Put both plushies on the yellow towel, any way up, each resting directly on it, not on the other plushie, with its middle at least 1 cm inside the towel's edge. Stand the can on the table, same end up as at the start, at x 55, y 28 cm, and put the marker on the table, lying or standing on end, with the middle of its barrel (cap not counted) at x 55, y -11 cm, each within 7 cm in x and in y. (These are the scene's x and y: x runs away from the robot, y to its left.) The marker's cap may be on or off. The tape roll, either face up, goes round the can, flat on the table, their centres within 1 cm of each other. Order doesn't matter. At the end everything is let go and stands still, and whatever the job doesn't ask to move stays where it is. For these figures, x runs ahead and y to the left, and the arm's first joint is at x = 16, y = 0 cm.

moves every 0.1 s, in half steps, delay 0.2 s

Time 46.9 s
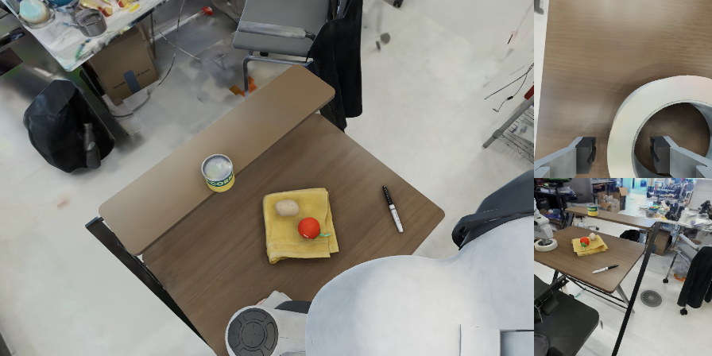C563 R495700256501600499565500576044e546550250

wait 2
R502456499
R502412499
R498360514499500498534
R497320528499498498534
R495304557498496496521
R493306582498494496500
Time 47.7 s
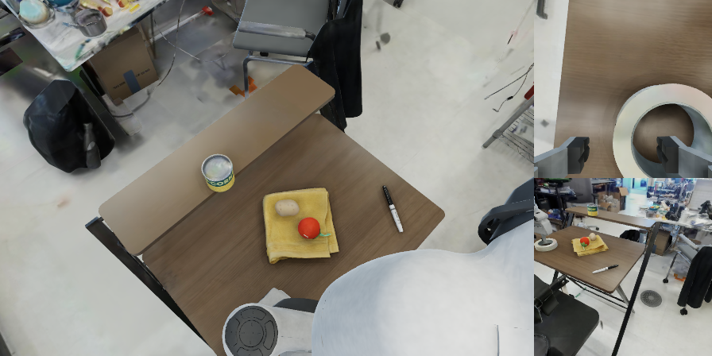C563 R493688257500600501565500576078e552542250

R490330610497492497500
R484354627497492497500
R477384639495490498500
R465402647495490498500
R452420653493490499500
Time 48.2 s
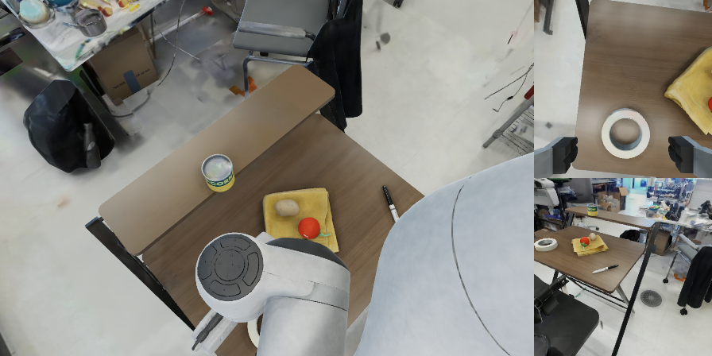C563 R490656277500600503564498577077e567524254

R444432654493490499500
R439446658491490500500
R434460663491490500500
R430484669489492500500
R428504672489492500500
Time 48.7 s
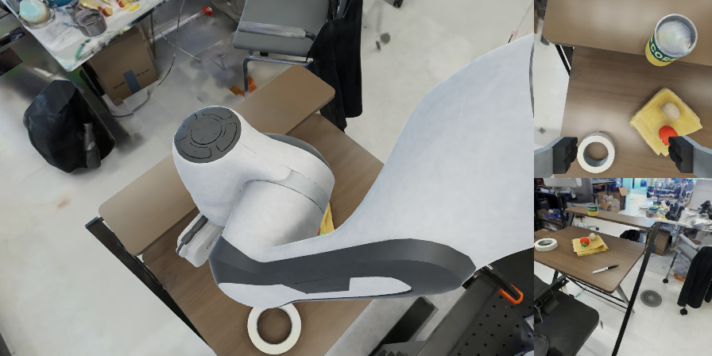C563 R483640308500600504561496579077e571525263

R432530653489492500500
R437550633489492500500
R449566586489492500500
R459572551489494500500
R470562522490494502500
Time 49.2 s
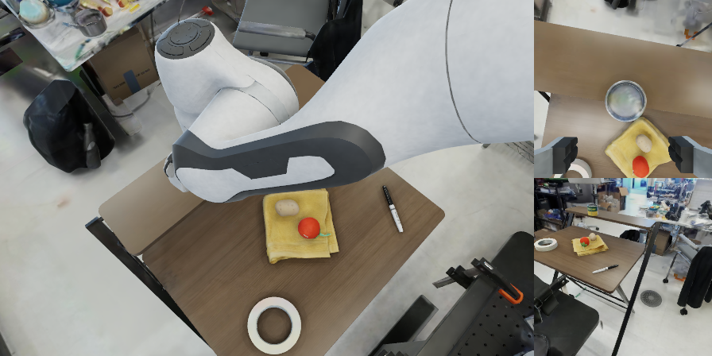C563 R476641335501600504560496580077e566536273

R477548508492494501500
R484526503493494503500
R484510503493494503500
R486502502493494505500
R486502502493494505500
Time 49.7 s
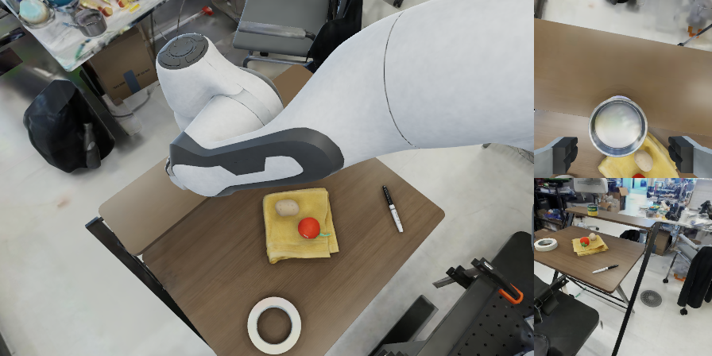C563 R474650338502600503560497580077e562545277

R487504499493494503500
R487504499493496503500
R487504499493496503500
R487504499493496503500
R487504499493496503500
R487504499493496503500
R489504500495496502500
R494504501
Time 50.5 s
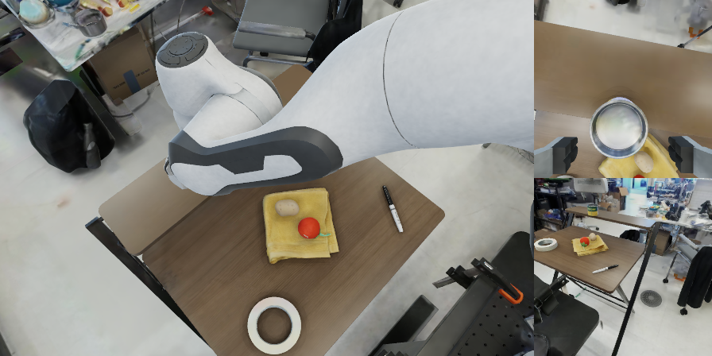C563 R473650338501600502559498581077e562545278

R496504500
hold
hold
hold
hold
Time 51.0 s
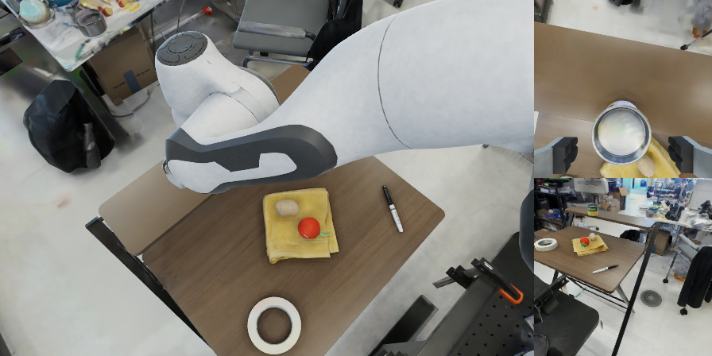C563 R472650338500600501558499581077e561547278

R501524497
R502548495
R501562497
R498566501
R495552502
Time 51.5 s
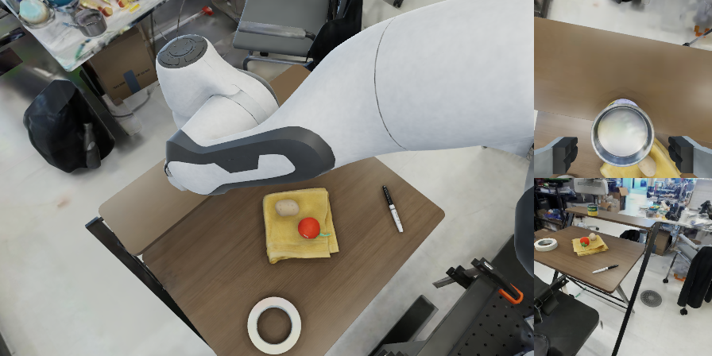C563 R473654337501600499558500582077e560548278

R493536505
R493516505
R493504505
R493498505
R495496504
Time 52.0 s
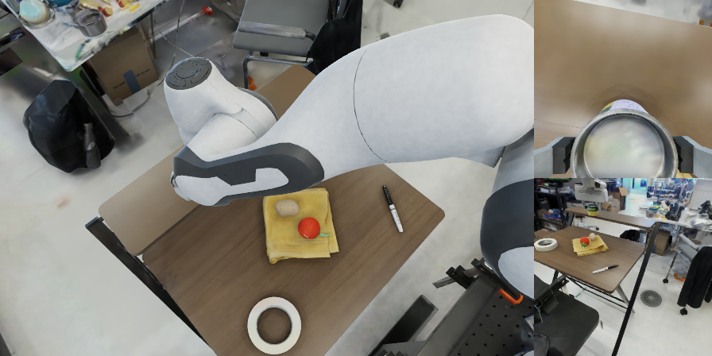C563 R473662337502600499558500581077e559553280

R497498503
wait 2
R499500503502500504495
R499500503501500502495
R501500502501500502490
R502502499501500502490
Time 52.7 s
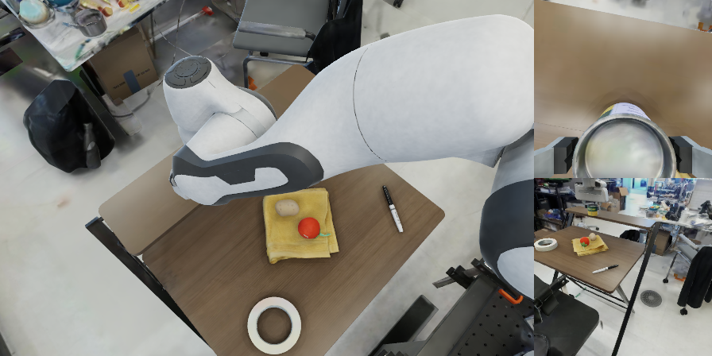C563 R472661337501600499558500581067e559553280

R502502499501500502490
R502502499500500500490
R502502499500500500495
R502502499500500500495
R505470496500498500495
